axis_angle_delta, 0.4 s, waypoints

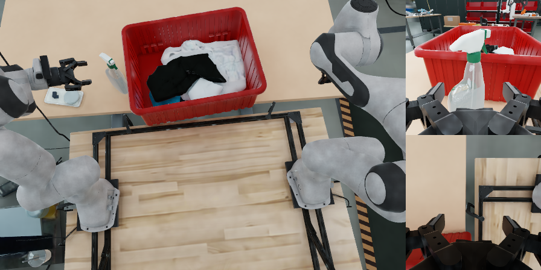R 330 -471 302, -1 -1 -100, -100 3 1, 85. L 478 436 213, 23 -93 -28, -97 -24 0, 85. Camera -183 5 1217, 32 -2 -95, -10 -100 -1

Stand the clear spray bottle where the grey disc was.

done
